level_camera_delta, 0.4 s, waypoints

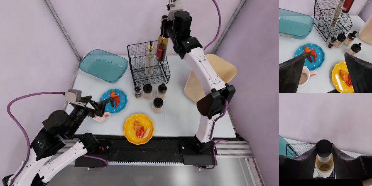R 123 433 671, -20 10 97, 98 -1 21, 32. L -213 539 293, 37 10 92, 92 -19 -34, 86. Camera 849, -2 86 51, 100 3 0

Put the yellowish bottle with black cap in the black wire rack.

R494532514499500500468 L500500500
